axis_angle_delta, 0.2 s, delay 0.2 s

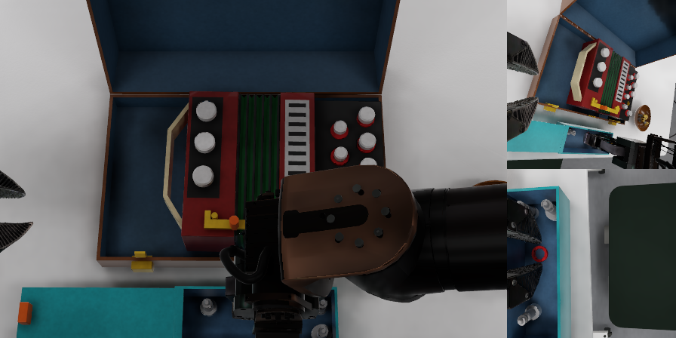R 313 -9 18, 0 0 -100, -2 100 0, 26. L 380 248 155, 23 -70 -68, -95 -32 1, 29. Camera 159 0 861, 36 2 -93, 3 -100 -1

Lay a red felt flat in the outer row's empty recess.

right position: 0.0 0.0 -0.1; gripper: 1.5
left position: 0.0 0.0 0.0; rotation: 0.68 -0.70 -0.20 0.1; gripper: 3.0
